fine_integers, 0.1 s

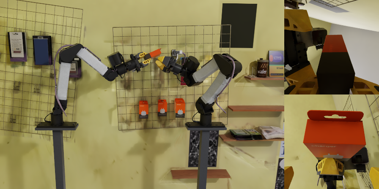R 143 -151 538, 7 91 40, 96 5 -28, 93. L 143 -87 555, 19 -90 39, 25 43 87, 22. Camera -1370 -4 667, 98 -4 -21, -3 -100 1
14331,-15141,53841,-10326,-6917,-11692,9278,14333,-8726,55517,11229,3142,-1240,2177

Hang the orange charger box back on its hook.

14331,-15141,53841,-10322,-6915,-11676,9372,14314,-8645,55334,11266,3115,-1183,1578
